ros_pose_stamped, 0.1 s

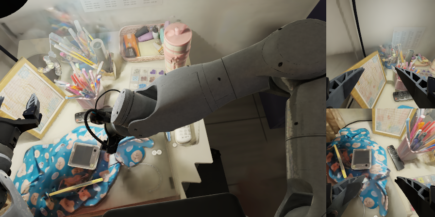R 310 133 125, 17 42 -89, 94 -34 1, 78. L 393 351 244, 94 -3 -34, -4 -100 0, 78. Camera 82 5 827, 37 -5 -93, -13 -99 0
right_pose: {position: {x: 0.3098, y: 0.1330, z: 0.1254}, orientation: {x: -0.797, y: -0.558, z: -0.194, w: 0.129}}
right_gripper: {position: 0.0779}
left_pose: {position: {x: 0.3930, y: 0.3508, z: 0.2443}, orientation: {x: 0.818, y: -0.015, z: 0.576, w: 0.010}}
left_gripper: {position: 0.0779}

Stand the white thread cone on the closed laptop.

right_pose: {position: {x: 0.3274, y: 0.1012, z: 0.1356}, orientation: {x: -0.802, y: -0.541, z: -0.215, w: 0.135}}
right_gripper: {position: 0.0788}
left_pose: {position: {x: 0.3931, y: 0.3508, z: 0.2444}, orientation: {x: 0.818, y: -0.015, z: 0.575, w: 0.011}}
left_gripper: {position: 0.0788}
